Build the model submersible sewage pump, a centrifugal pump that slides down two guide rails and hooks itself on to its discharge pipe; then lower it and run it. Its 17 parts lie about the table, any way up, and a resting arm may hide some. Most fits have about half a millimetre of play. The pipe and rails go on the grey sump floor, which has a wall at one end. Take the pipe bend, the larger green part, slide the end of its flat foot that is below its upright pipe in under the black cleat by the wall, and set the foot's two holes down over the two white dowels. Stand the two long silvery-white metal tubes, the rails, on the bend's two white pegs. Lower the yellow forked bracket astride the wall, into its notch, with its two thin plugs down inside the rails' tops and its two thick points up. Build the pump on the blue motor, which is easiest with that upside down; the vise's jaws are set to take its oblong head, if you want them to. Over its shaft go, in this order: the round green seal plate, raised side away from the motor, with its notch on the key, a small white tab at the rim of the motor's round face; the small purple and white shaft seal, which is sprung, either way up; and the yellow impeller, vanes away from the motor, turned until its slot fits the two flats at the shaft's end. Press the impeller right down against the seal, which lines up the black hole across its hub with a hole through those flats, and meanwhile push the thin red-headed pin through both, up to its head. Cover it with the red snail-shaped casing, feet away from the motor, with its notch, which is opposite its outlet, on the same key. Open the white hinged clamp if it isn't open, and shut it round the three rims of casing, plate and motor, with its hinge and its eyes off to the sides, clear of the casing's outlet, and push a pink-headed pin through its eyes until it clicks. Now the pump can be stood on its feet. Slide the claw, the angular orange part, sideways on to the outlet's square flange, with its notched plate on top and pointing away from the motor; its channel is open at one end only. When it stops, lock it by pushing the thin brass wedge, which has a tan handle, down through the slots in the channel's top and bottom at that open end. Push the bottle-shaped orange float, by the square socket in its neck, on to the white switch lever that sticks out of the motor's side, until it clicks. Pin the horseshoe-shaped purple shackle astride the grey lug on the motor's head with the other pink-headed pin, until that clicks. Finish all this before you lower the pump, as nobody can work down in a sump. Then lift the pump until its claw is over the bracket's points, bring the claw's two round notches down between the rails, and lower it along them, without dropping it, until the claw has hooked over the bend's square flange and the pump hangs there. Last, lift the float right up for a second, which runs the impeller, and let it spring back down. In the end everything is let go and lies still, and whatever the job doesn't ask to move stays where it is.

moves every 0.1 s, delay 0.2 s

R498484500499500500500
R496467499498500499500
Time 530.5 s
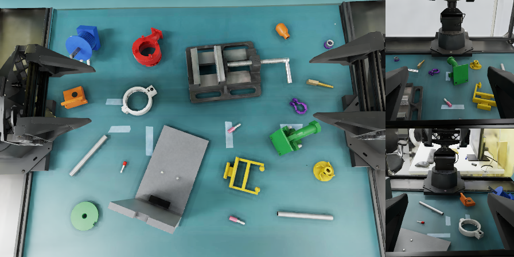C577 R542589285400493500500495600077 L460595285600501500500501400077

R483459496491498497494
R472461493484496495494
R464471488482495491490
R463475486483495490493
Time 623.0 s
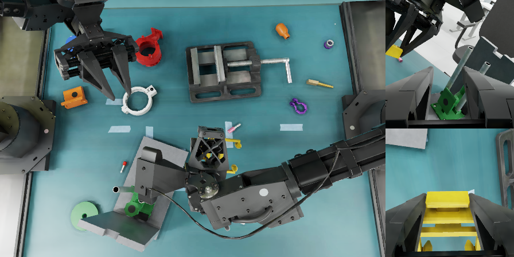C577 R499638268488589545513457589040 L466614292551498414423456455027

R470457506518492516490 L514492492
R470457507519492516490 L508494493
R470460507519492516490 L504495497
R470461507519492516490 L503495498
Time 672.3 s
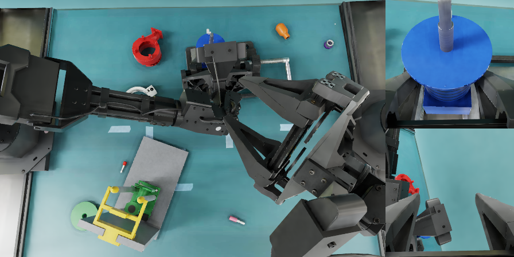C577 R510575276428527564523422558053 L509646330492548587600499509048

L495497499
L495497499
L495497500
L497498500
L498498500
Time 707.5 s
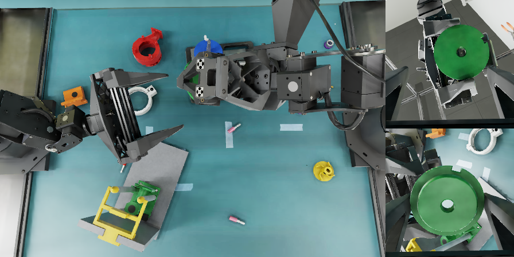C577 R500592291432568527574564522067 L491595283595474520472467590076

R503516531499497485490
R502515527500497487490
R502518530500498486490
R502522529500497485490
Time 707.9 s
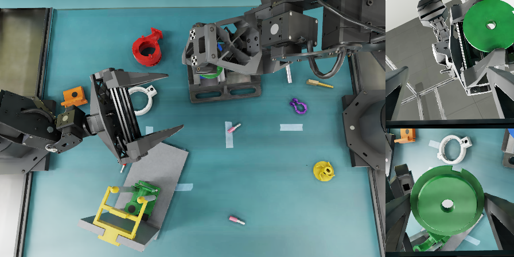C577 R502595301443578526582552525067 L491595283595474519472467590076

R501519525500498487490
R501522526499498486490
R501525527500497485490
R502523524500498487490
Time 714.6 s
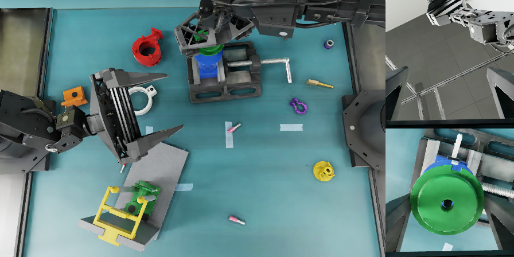C577 R506631329491597524593499536067 L491595283595474520472467590076

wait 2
R500504500
R501508501
R500511500
R500513500
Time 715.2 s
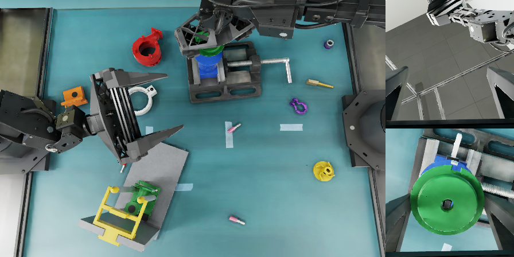C577 R506632329492597524593499536067 L491595283595474520472467590076

R500514500
R500516500
R500515500
R500513500
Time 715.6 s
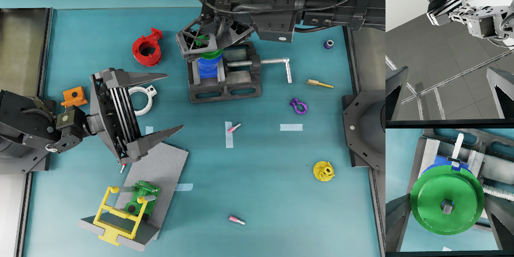C577 R506635329491597524593499537067 L491595283595474520472467590076

R500512500
R500512500
R500513500
R501513500
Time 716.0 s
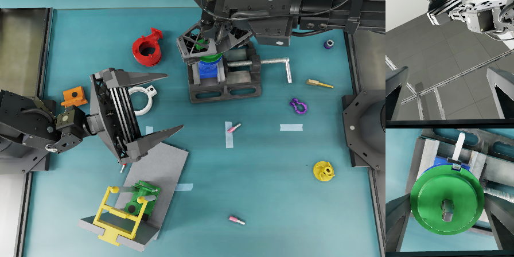C577 R506639329491596525593500537067 L491595283595474520472467590076

R502512500
R502512500
R502512499
R501511499
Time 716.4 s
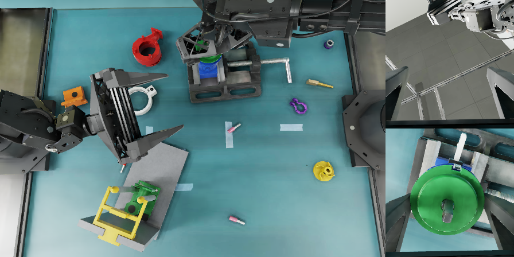C577 R506639329490596525593500537067 L491595283595474520472467590076

R501512499
R501512499
R501512499
R502512500499501497490
R502512500499501497490
R501511499
R501511499
R501511500
R501511500
R501509500
R501507500499501497490
R501505500498501497490
R500503500498501497490
R500504500499499498490
R500504500499495498490
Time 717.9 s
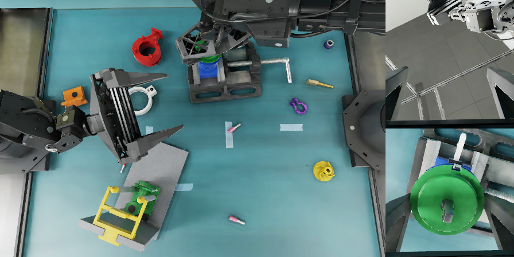C577 R506639329490596525593500537067 L491595283595474520472467590076

R501505500499495498490
R501505499499495499490
R502505500499498499490
R503505500499500498490
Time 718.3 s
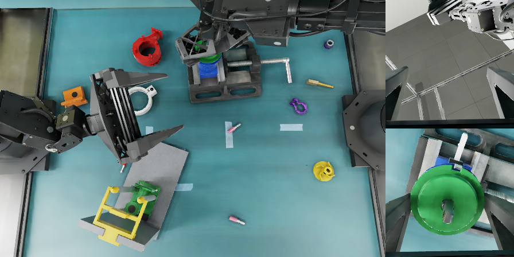C577 R506639329491597524592499540067 L491595283595474520472467590076

R502505500500504498490
R502505501500506499490
R501505501500508499490
R500505501499509499490
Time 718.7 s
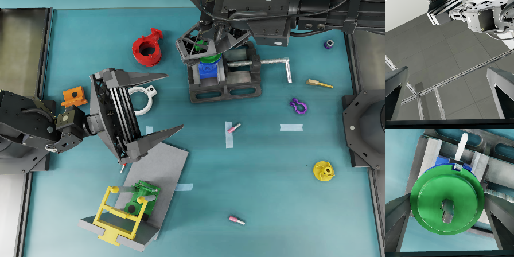C577 R506639329491597524591499540067 L491595283595474520472467590076

R500506500499509498490
R500506500499507498490
R501506500500504499490
R501506499500501499490
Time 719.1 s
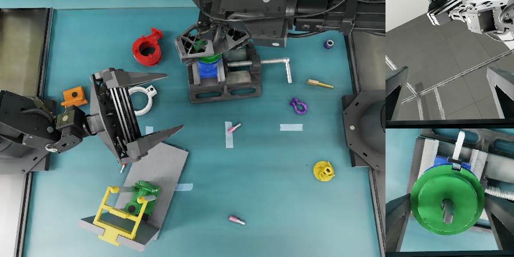C577 R506639329492597524594499534067 L491595283595474520472467590076

R501506500500498499490
R501506501499496499490
R501507500499497499490
R501506500
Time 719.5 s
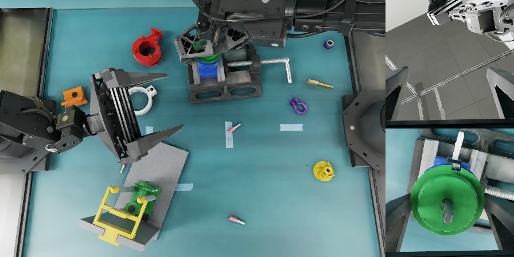C577 R506639329493597525594499534067 L491595283595474520472467590076

R501506500
R501507500
R501507500
R501506500
R501506500
R501506500
R501506500
R501506500
R501506500
R501506499
R501506499
R501506499
R501506500
R501506499
R501504500
R500503500500498498490
R500503500500495498490
R500503499500492498490
R500504499500492499490
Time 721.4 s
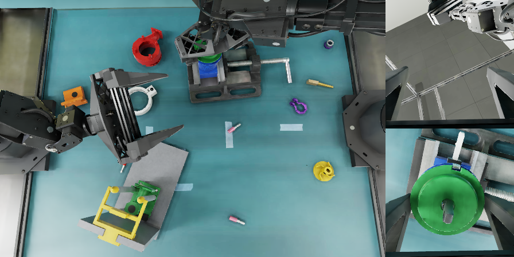C577 R506639329492597524594499535067 L491595283595474520472467590076

R501503498499494499490
R502503499500497499490
R503504500500499499490
R502504501500502499490
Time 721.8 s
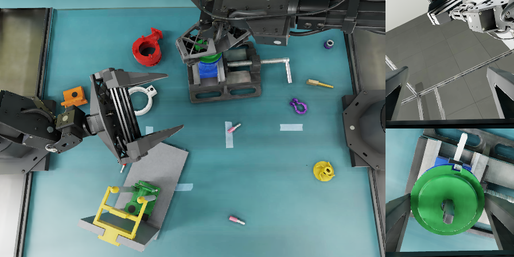C577 R506639329491597524592499540067 L491595283595474520472467590076

R501504502500505498490
R500504502500508498490
R498504501500509499490
R499505500500508499490
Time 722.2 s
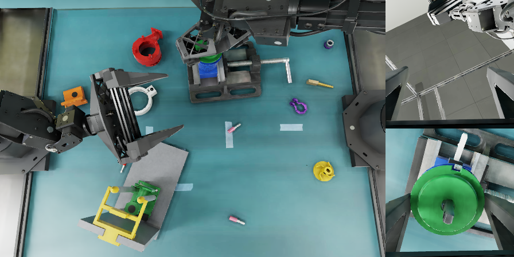C577 R506639329491597524592499539067 L491595283595474520472467590076

R499505499500507499490
R500504499499505499490
R501505499499502500490
R500505500499499500490
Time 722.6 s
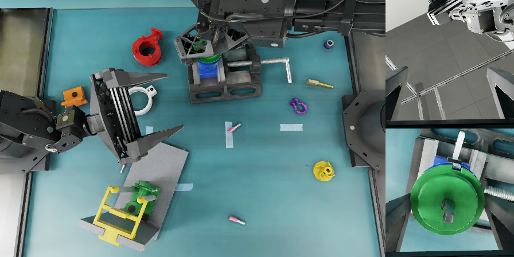C577 R506639329493597525594498534067 L491595283595474520472467590076

R500505501499496499490
R500505501500497499490
R500505500
R500505501
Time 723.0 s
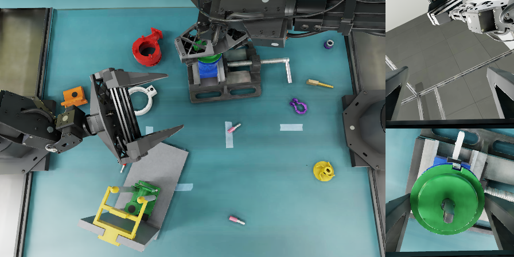C577 R506639329493597524593498535067 L491595283595474520472467590076

R500505501
R500505501
R500505501
R500505501
R500505501
R500505500
R500505501
R500505501
R501505501
R501505501
R500505500
R500505500
R500505500
R501505501
R500505500
R500504500
R500502501500498499490
R500503500500495499490
R499503499500492499490
R500503499500492499490
R501504497500493499490
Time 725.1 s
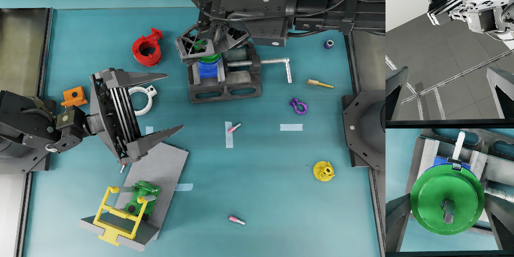C577 R506639329492597524593498537067 L491595283595474520472467590076

R503504499500497499490
R504504500500500499490
R503503501500503499490
R502504502499506498490
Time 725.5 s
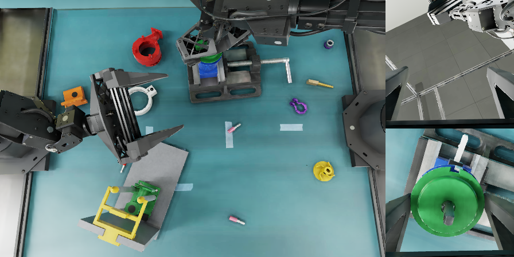C577 R506639329490597524591499542067 L491595283595474520472467590076

R500504501499508498490
R498504501500509498490
R498504499500508499490
R498505498500507499490
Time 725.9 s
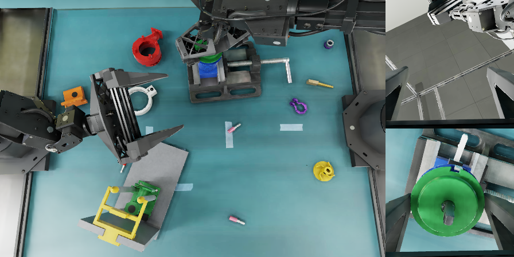C577 R506639329492597524592498538067 L491595283595474520472467590076

R500505498499504500490
R502505498499502500490
R501505500499499500490
R501506501499496499490
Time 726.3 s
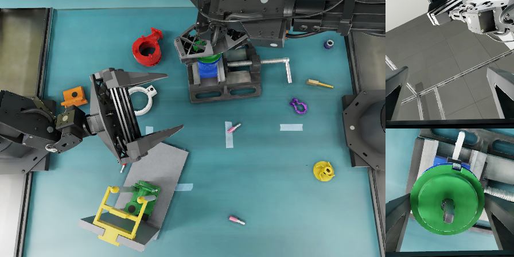C577 R506639329493597525594497535067 L491595283595474520472467590076

R501505501499497499490
R500505500
R500505500
R500505500
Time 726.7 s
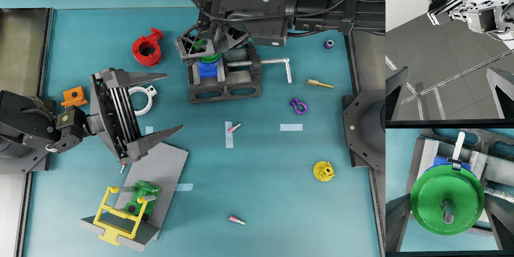C577 R506639329492597524593498536067 L491595283595474520472467590076

R500505500
R500505500
R500505500
R500505500
R500505500
R500505500
R500505500
R500505500
R500505500
R500503500
R500501500
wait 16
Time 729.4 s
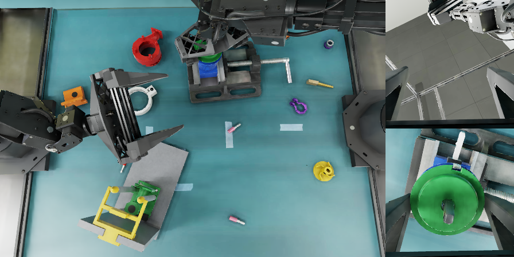C577 R506639329493597524593498537067 L491595283595474520472467590076

hold
hold
R500501501501500499514
R500501501501500499511
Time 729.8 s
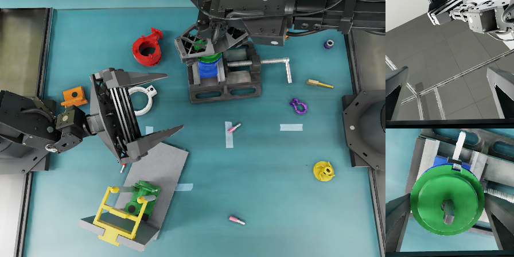C577 R506639329493597524593498537067 L491595283595474520472467590076

R500500500500500500508
R499495500
R499495499
R499496500
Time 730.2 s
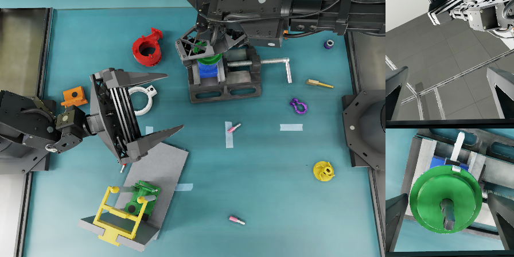C577 R506641329495597524592495538077 L491595283595474520472467590076

R499496500
R499496500
R500496500
R500496500
R500497500
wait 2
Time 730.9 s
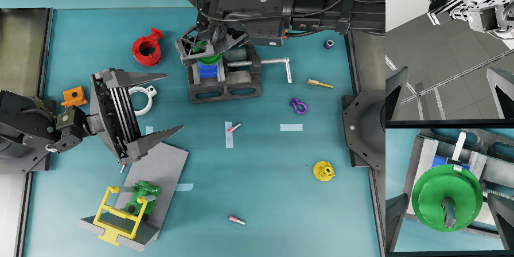C577 R506640329494597524592496539077 L491595283595474520472467590076

hold
R500493498
R501486496500501501500
R501474493
R501465492
R508457494499506501500
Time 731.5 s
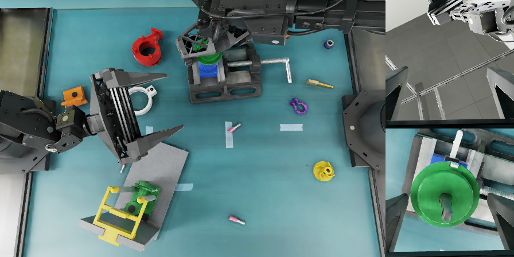C577 R507637329494597524593497538077 L491595283595474520472467590076

R516454497498511502500
R530457503497516502493
R541462510496520502493
R546477514496520501491
